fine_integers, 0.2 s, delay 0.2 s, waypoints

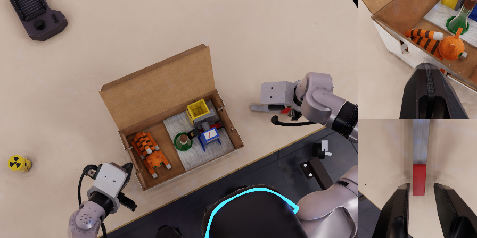R 219 -271 18, -2 0 -100, 85 -52 -2, 27. L 243 132 66, 48 -66 -58, -80 -59 1, 0. Camera 123 67 918, 20 -9 -98, -41 -91 0
21890,-27090,1788,-27316,-15279,251,2674,24267,13150,6591,22079,-11045,11319,0

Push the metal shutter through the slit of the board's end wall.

21648,-27185,1840,-26766,-14987,-1399,2806,24271,13136,6601,22093,-11110,11354,0
